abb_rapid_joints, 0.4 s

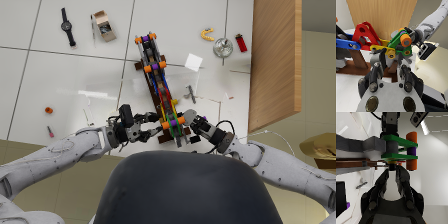R joints -31 -38 -17 -99 -129 37 2, 356 -21 161, 44 90 -2, 2 1 100, 18. L joints 63 -37 -19 -97 49 -18 34, 325 60 158, 41 -91 0, -90 -40 19, 30. Camera 177 14 1030, 21 2 -98, 11 -99 0
T_ROB_R: MoveAbsJ [-31.0,-37.7,-17.0,-99.5,-129.5,36.8,2.4], vmax, fine, tool0;
T_ROB_R: g_MoveTo 18.2;
T_ROB_L: MoveAbsJ [62.8,-36.6,-18.7,-96.5,49.0,-18.2,34.0], vmax, fine, tool0;
T_ROB_L: g_MoveTo 29.6;

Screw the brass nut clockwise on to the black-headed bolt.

T_ROB_R: g_MoveTo 0.0;
T_ROB_L: MoveAbsJ [62.9,-36.5,-18.8,-96.5,48.4,-18.5,34.1], vmax, fine, tool0;
T_ROB_L: g_MoveTo 23.4;
